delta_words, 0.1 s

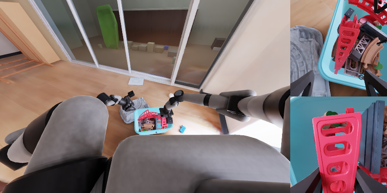R 154 623 348, -10 99 -14, -99 -10 -2, 36. L -98 530 403, 67 72 15, 35 -14 -93, 65. Base. Camera 772, 0 72 70, 100 1 0

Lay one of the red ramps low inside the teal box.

R down 16 close 36 L right 27 down 15 away 5 tipnear 1 cw 4 tipright 3 open 1 B500500500
